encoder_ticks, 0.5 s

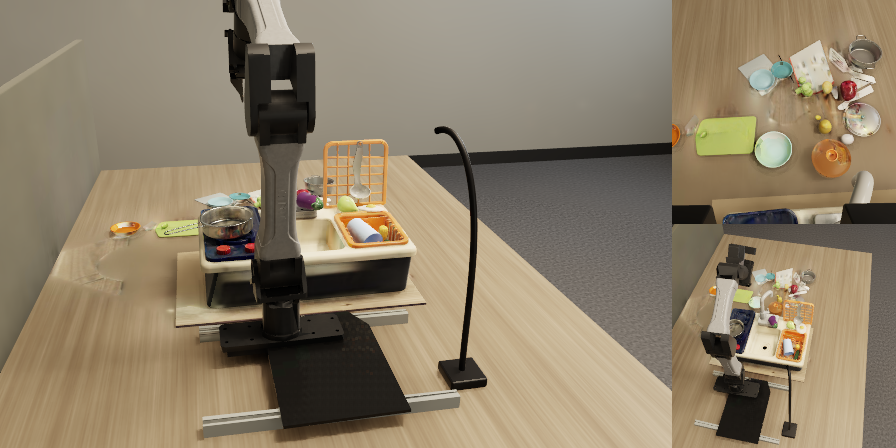R joints 3 81 106 -68 2 5, 324 11 355, 72 -1 -69, -4 -100 -3, 19. Camera -903 115 597, 90 -20 -38, -22 -98 1
2079,2975,3251,1273,2076,2103,19

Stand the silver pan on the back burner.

2226,2895,3037,1113,2202,2623,24
